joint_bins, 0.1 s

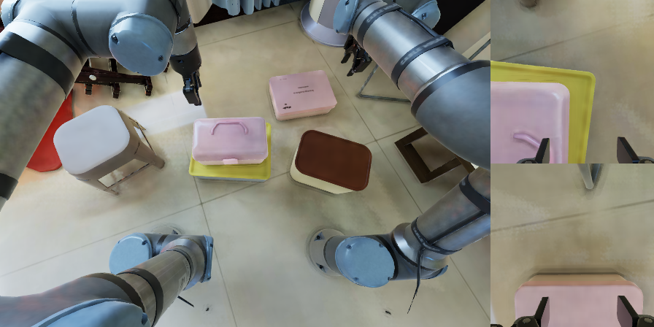R joints -86 -117 -80 -73 90 83, 676 -383 175, 0 0 -100, -98 -18 0, 63. L joints -92 -86 -101 -84 90 264, 454 155 289, 0 0 -100, 100 8 0, 63. Camera 79 7 766, 31 1 -95, 1 -100 0

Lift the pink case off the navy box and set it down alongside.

128 128 128 128 128 128 185 133 138 119 127 128 135 182
